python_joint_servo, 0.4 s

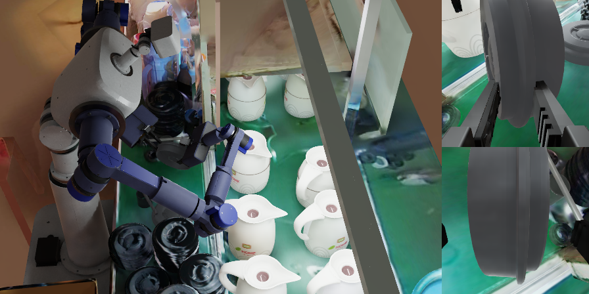R joints 10 81 19 -87 93 84 -93, 250 11 154, -52 42 -74, 36 90 26, 82. L joints 54 60 3 -125 69 60 -58, 152 79 128, 72 -56 -41, -66 -73 -15, 20. Camera 271 -1568 1774, 5 70 -71, 100 -7 0
right.servo_j([0.175, 1.416, 0.324, -1.524, 1.625, 1.462, -1.618])
right.gripper.move(0.082)
left.servo_j([0.937, 1.054, 0.046, -2.177, 1.199, 1.040, -1.007])
left.gripper.move(0.020)

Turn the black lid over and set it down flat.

right.servo_j([0.175, 1.417, 0.325, -1.521, 1.625, 1.462, -1.619])
right.gripper.move(0.080)
left.gripper.move(0.000)
